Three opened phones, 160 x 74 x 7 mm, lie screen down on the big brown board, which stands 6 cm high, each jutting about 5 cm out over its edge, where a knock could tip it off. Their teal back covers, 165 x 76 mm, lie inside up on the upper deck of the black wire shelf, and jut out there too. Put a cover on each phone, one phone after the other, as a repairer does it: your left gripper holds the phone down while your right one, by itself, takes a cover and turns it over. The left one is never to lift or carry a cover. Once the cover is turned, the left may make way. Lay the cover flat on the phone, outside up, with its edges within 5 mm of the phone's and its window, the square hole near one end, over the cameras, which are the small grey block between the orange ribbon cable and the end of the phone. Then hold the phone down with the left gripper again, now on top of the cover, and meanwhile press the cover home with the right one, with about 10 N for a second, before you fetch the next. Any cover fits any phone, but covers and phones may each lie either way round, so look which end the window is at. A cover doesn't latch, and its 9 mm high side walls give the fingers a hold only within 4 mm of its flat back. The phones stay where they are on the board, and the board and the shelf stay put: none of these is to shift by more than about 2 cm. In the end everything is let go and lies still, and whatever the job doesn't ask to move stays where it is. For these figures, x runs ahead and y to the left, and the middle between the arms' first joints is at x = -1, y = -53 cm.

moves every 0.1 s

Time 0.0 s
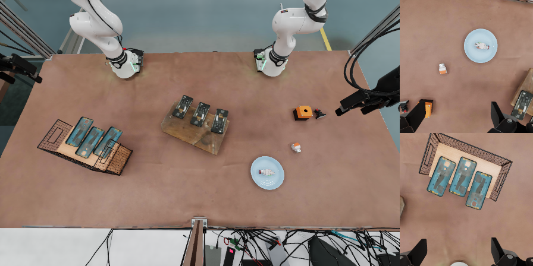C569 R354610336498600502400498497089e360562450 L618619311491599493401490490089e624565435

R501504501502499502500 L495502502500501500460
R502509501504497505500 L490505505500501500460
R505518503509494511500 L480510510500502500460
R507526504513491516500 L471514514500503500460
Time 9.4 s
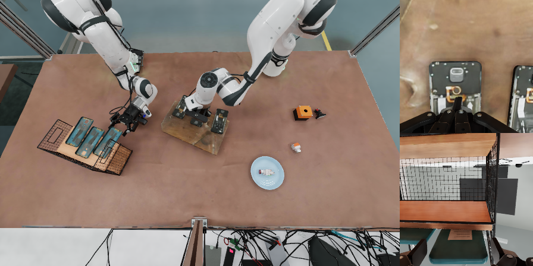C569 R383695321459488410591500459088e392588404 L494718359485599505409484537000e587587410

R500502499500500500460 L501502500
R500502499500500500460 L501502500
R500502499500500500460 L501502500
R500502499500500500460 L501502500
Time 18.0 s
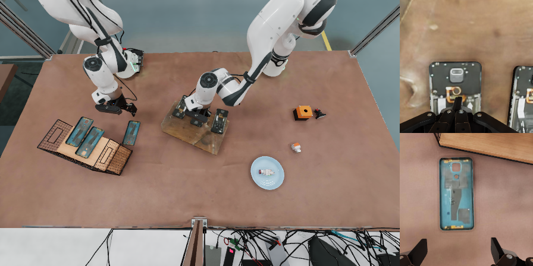C569 R387715357495599484401497513088e365564438 L494718358485599506408484537000e587587410

R500564480510499500500
R501558482507500500500
R501551485505500500500
R501541488
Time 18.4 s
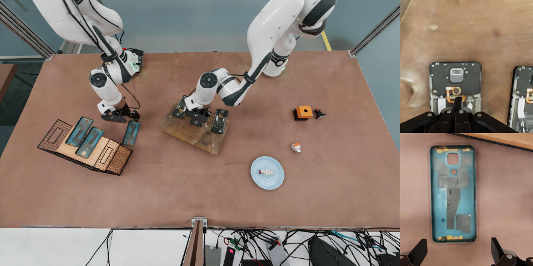C569 R387728354495599491401496512088e370569423 L494718358485599506408484537000e587587410

R501533490
R500526491
R500522492
R500520492
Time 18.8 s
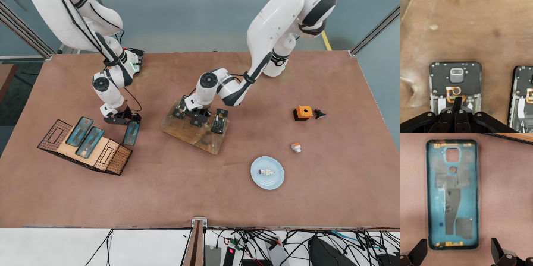C569 R387732354495600492401496512088e372571418 L494718358485599506408484537000e587587410

R500519493
R500519493
R500519493
R500518493
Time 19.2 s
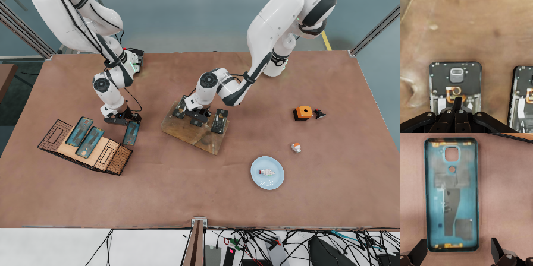C569 R387733354496600492401497512088e372572417 L494718358485599506408484537000e587587410

R500517493
R500516493
R501516493
R500515495
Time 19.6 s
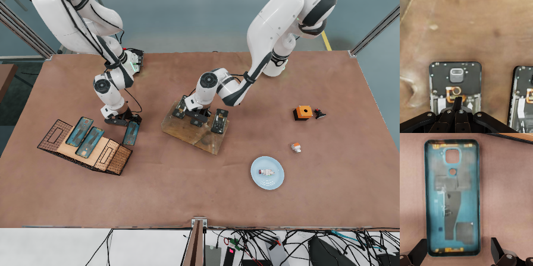C569 R387734352496600491401497512088e372573415 L494718358485599506408484537000e587587410

R499513498
R499509500
R500504501
R500503504
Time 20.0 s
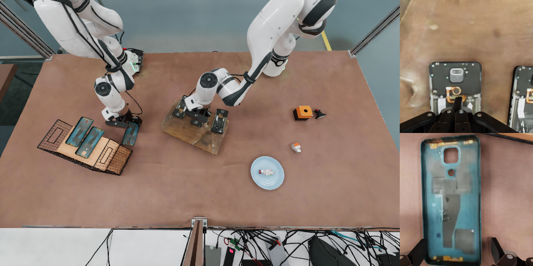C569 R387737351496600491401497512089e373575412 L494718358485599506408484537000e587587410

R500503505
R500502505
R500501505
R500500505
R500497504
R500494504
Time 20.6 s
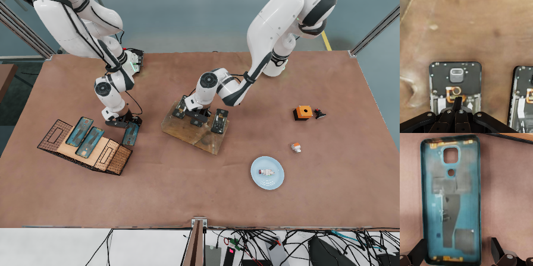C569 R387737351496600491401497512089e373575412 L494718358485599506408484537000e587587410

R502493505
R504492505501499499500
R505492505
R506493504500500498500
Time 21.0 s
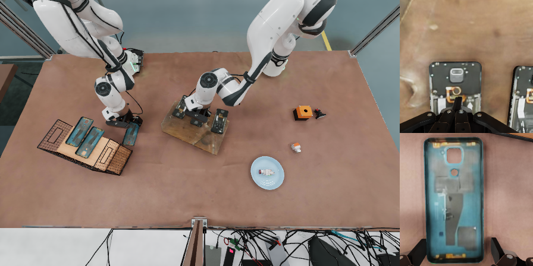C569 R389737351497600492401498512089e372575412 L494718358485599506408484537000e587587410

R503495504
R502497503
R501498503
R501500503
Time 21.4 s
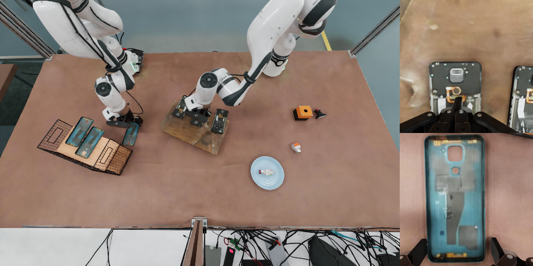C569 R389737352497600492401498512089e372575412 L494718358485599506408484537000e587587410

R501500502
R501500502
R501499501
R501500502
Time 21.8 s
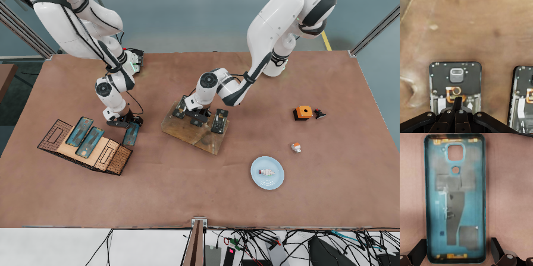C569 R389738352498600492401499512089e372576411 L494718358485599506408484537000e587587410

R501500502
R501500502
R500500502
R500500502
R500500502
R500500503
R500500503
R500500503
R500498503500500500460
R500497503500500500460
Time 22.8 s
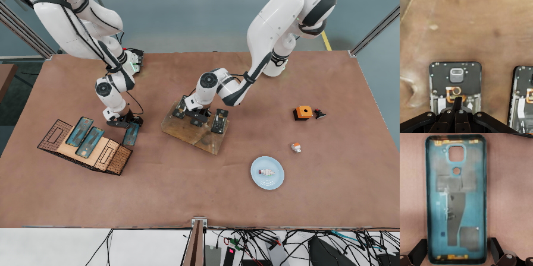C569 R389737351498600491401499512082e372576411 L494718358485599506408484537000e587587410

R500496503501500500460
R500500500500500500460
R500500500500500500460
R500499500500500500460
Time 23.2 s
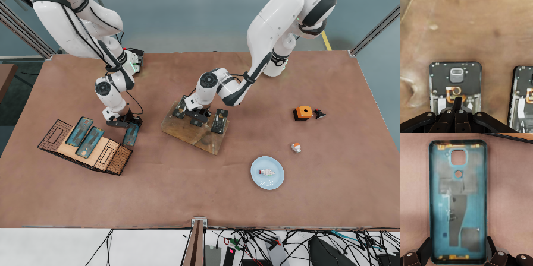C569 R390737350498599490401500512076e372575412 L494718358485599506408484537000e587587410

R500498501
R500498501
R500496500
R500494500
R501490502
R502487504
R505482511
R508478518
R511472528
R513466537
R514455540500503500490
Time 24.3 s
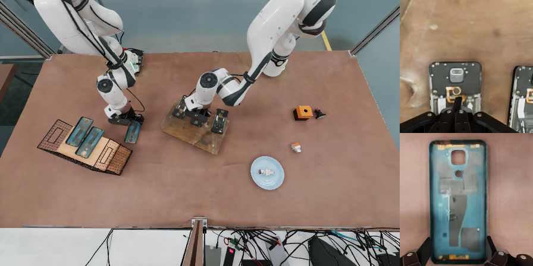C569 R393735355499600491401500511076e372573416 L494718358485599506408484537000e587587410

R514446541500504501490
R511432536500506501490
R508421530500507501490
R505409523499508500490
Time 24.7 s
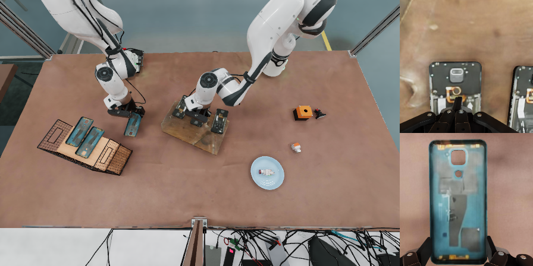C569 R397721362498600492401499515076e369566432 L494718358485599506408484537000e587587410

R503401518498509500490
R500404509498510499490
R498411503498510499490
R495427488499510499490
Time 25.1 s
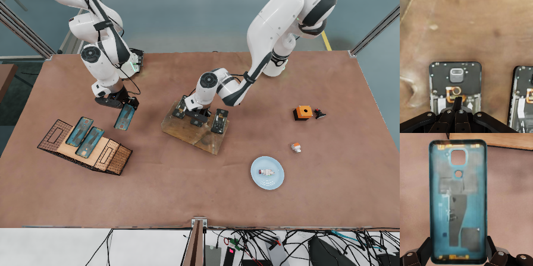C569 R397697361496600491402498522076e362561454 L494718358485599506408484537000e587587410

R493441475499510499490
R486460456500511499490
R481474442501511499490
R478488432502511499490
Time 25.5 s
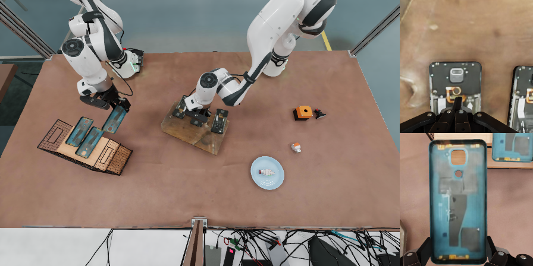C569 R393684349497599488405501531076e361562455 L494718358485599506408484537000e587587410

R478498426503510500490
R482506431503508501490
R485510438504506501490
R489509452503504501490
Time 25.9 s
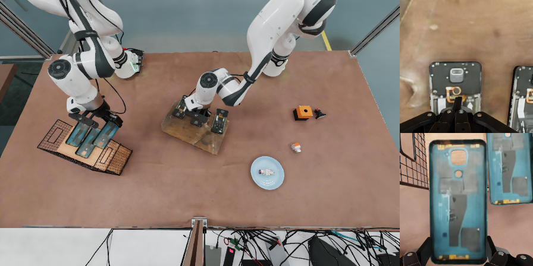C569 R387688329496599490408501539076e365563438 L494718358485599506408484537000e587587410

R492506464502502501490
R496502479
R498498490
R499494496
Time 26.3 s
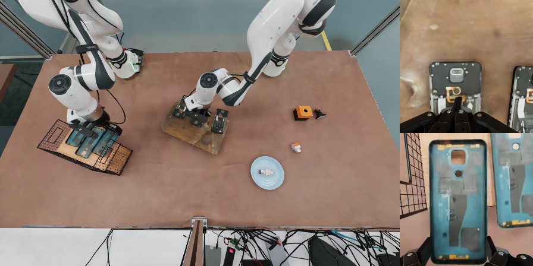C569 R386692323495600492409499541076e366566429 L494718358485599506408484537000e587587410

R499490498
R499488498
R499488498
R499488498
R499488498
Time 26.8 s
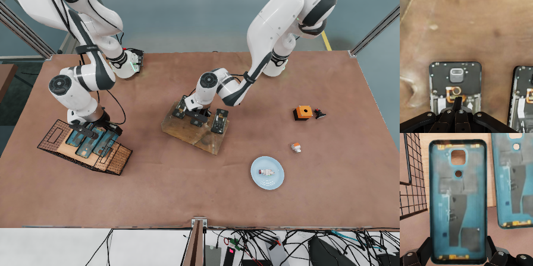C569 R386692322495600492409499541076e367566429 L494718358485599506408484537000e587587410

R499489499
R498491501
R498493504
R498495505
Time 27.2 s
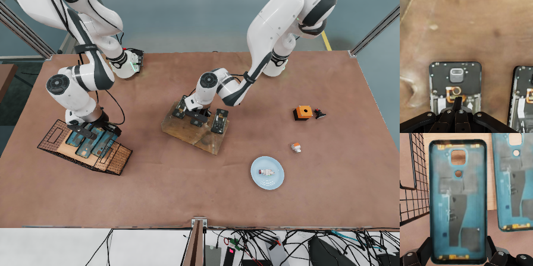C569 R386691321496599491409499540076e366566429 L494718358485599506408484537000e587587410

R499496505
R500497504
R500499504
R500501503
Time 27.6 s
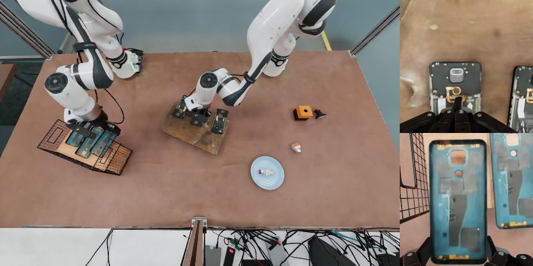C569 R386689322495600491409499540076e366566430 L494718358485599506408484537000e587587410

R500502503
R500502503
R500502502
hold
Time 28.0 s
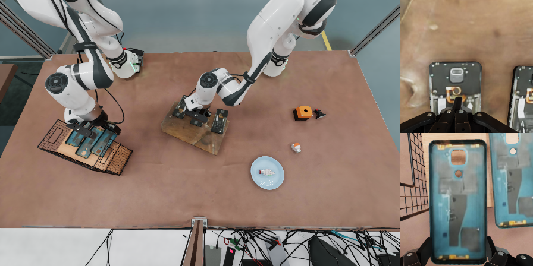C569 R385690322495600492409499540076e366566430 L494718358485599506408484537000e587587410

hold
hold
hold
hold
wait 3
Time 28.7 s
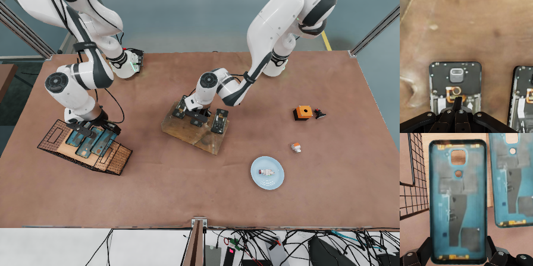C569 R385690322495600492409499540076e366566430 L494718358485599506408484537000e587587410

R501501499
R501502499
R500505498
R500508497
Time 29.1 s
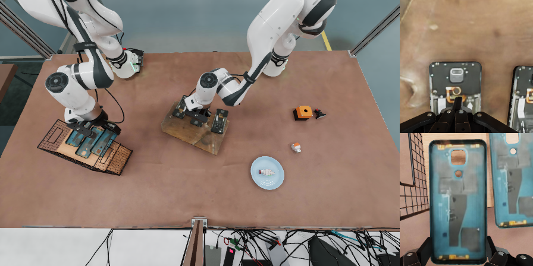C569 R385690322496600491409499540076e366566430 L494718358485599506408484537000e587587410

R500511496500501499490
R500513495
R500515494
R500516493
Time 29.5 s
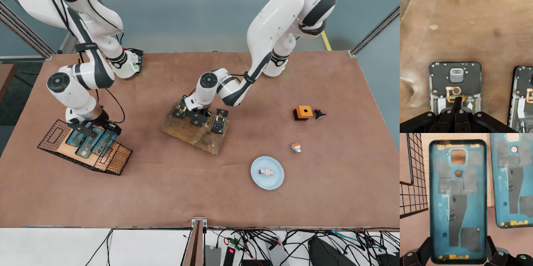C569 R385691323496599490408500540076e366566430 L494718358485599506408484537000e587587410

R500516493
R500516492
R500515493
R500514493
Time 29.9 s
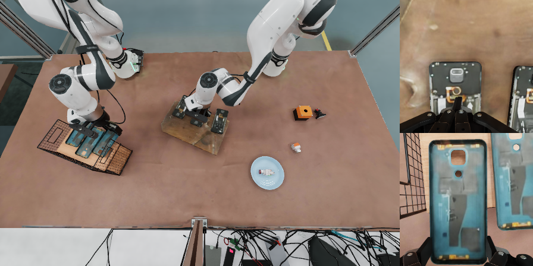C569 R385693323496599490408500540076e366566429 L494718358485599506408484537000e587587410

R500513493
R500512493
R500511493
R500511493
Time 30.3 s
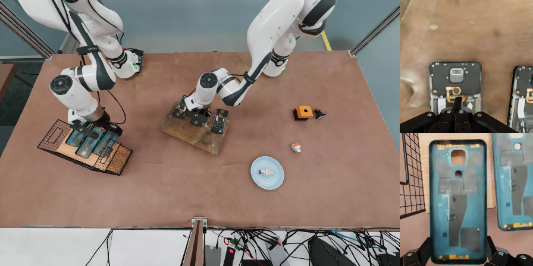C569 R385694323496599490408500540076e367566428 L494718358485599506408484537000e587587410

R500510493
R500509493
R501506494
R502502494
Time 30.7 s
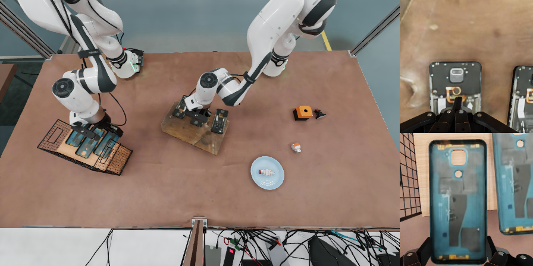C569 R385697322496600491409500541076e367567426 L494718358485599506408484537000e587587410

R502499495
R502498497
R501499500
R500499502
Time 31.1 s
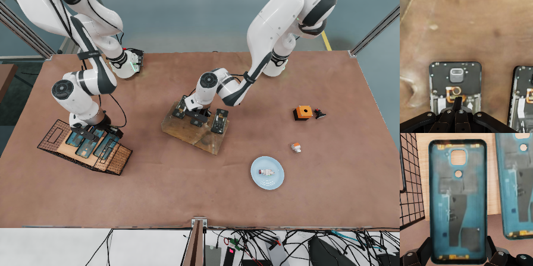C569 R386697320496599491409501541076e367568425 L494718358485599506408484537000e587587410

R500499503
R500499503
R500499503
R500499503
R500499502
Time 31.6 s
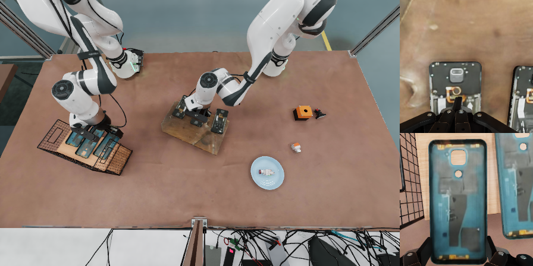C569 R385697320496600491409500541076e367568425 L494718358485599506408484537000e587587410

R500499502
R500499502
R500499502
R500499502
R500499502
R500499501
R500499501
R500499501
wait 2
R500499501500500500514
R500499501500500500513
R500499501500500500513
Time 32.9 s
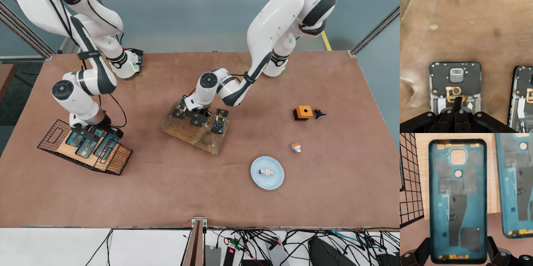C569 R386697321496600492409500541084e367568425 L494718358485599506408484537000e587587410

R500499501500500500509
hold
hold
hold
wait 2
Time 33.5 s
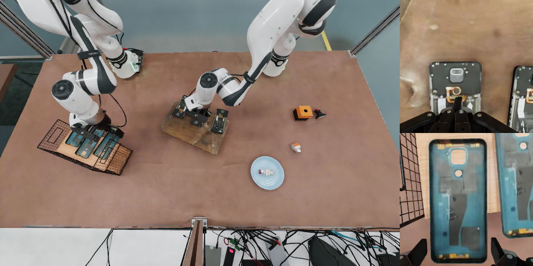C569 R386696321496600492409500541089e367567426 L494718358485599506408484537000e587587410

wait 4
R500498501
R500496502
R501490504
R503486507
R506479514500499501500
R509475520
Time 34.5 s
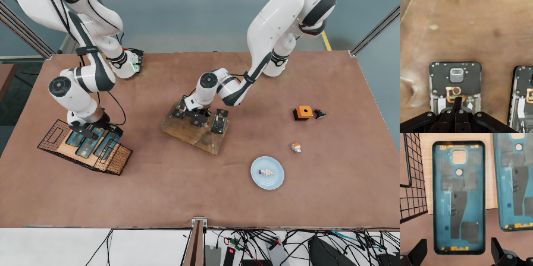C569 R386692322496600492409500541089e367566429 L494718358485599506408484537000e587587410

R511475527503494504500
R510477531505491508500
R508484531509483514500
R504491528511477519500
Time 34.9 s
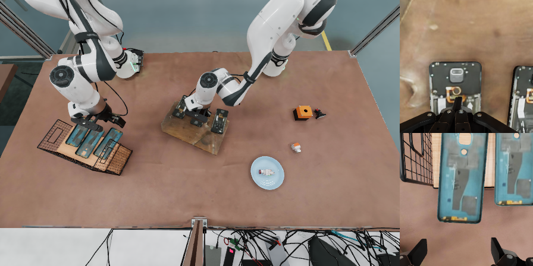C569 R390686332490600499405491530089e366564435 L494718358485599506408484537000e587587410

R500499521515469524500
R496504512518464528500
R494506503519461531500
R494510495520460533500
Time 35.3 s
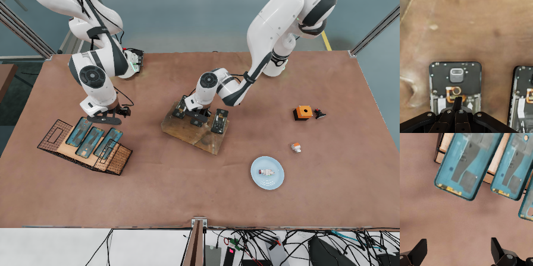C569 R388684343463593509407464491089e370565434 L494718358485599506408484537000e587587410

R495512490521460534500
R496512488521460534500
R497509486520460534500
R498506485519459535500
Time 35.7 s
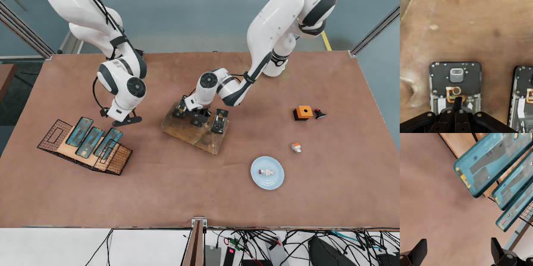C569 R385685345432573506436445446089e377569425 L494718358485599506408484537000e587587410

R499504484518459535500
R501502484517459536500
R504503482516458536500
R505505483515458537500
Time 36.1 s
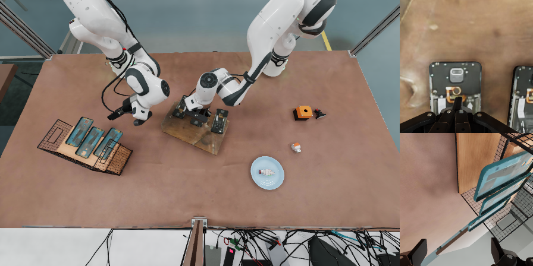C569 R384683344412545485485444418089e385574421 L494718358485599506408484537000e587587410

R506508483514457537500
R508510483512456537500
R511513482510455537500
R514516483509455537500
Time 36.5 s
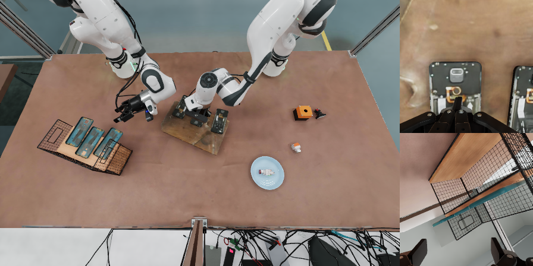C569 R384684340414516452539461417089e391577419 L494718358485599506408484537000e587587410

R518521483507455536500
R521525483506456534500
R521527485504460529500
R520527486503465525500
